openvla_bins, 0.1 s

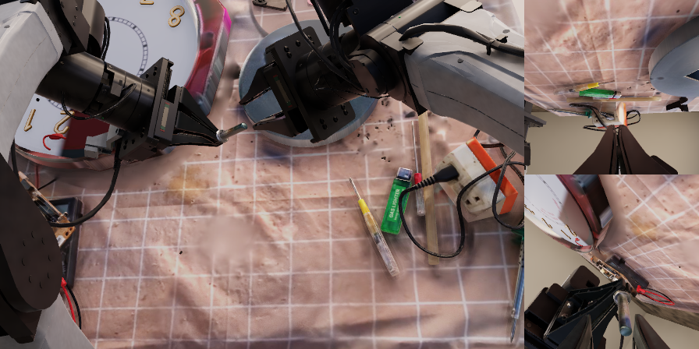R -4 -70 640, -64 22 73, 46 88 14, 27. L -59 -41 678, 78 33 53, 10 -90 42, 3. Camera 692, -21 -42 -88

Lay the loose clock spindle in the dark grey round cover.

135 124 125 132 132 125 72 129 127 129 132 129 132 0
